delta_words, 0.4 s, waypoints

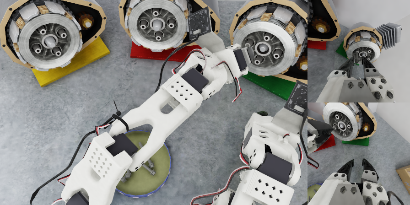R 205 449 179, 33 67 67, 88 3 -47, 22. L 163 425 295, 64 44 63, 67 -73 -16, 20. Camera 567, 1 91 42, 100 -1 0

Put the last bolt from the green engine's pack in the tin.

R right 0 tipaway 0 open 1 L right 5 down 1 away 4 tipaway 0 close 20
